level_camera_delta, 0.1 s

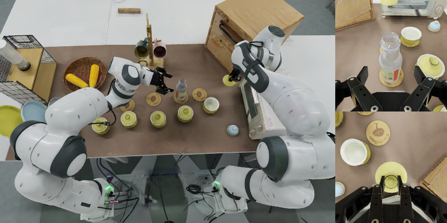R 351 844 554, -17 98 5, 25 -1 97, 29. L 26 858 520, 81 58 6, 8 0 -100, 87. Camera 1025, 0 92 38, 100 0 0

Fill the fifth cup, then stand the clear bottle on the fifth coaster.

R499501505499500500472 L502493500500501499501
